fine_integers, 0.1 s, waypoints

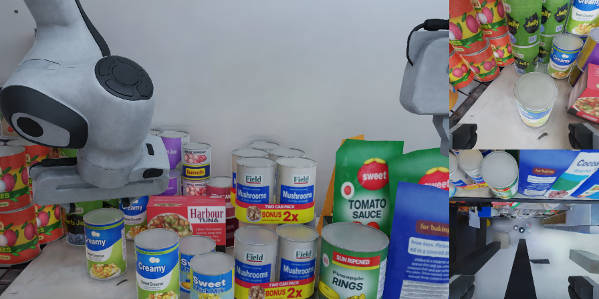R 330 -256 321, 2 -1 -100, 0 -100 1, 78. L 555 235 169, 55 32 -77, 44 -90 -6, 78. Camera -88 29 421, 97 0 -24, 0 -100 0
33030,-25639,32102,31335,-23,329,7800,55473,23457,16919,-27111,-5925,-9490,7785

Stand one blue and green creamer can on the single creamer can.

33030,-25639,32102,31335,-23,329,7800,56752,23263,15833,-26914,-5899,-10409,7786
